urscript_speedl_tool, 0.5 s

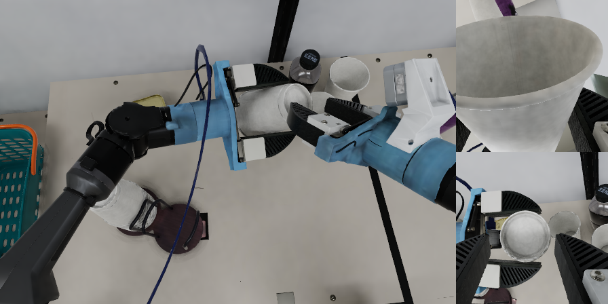R 119 396 196, -52 53 67, 84 43 32, 62. L 87 462 232, 94 23 26, -16 -38 91, 74. Camera 720, -1 95 32, 100 1 0

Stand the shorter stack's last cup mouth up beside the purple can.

speedl(in_tool([0.020, -0.001, -0.021, -0.19, 0.04, -0.08]), a=5) # right
rq_move(139) # right
speedl(in_tool([-0.001, 0.000, 0.000, -0.01, 0.01, 1.66]), a=5) # left
rq_move(86) # left
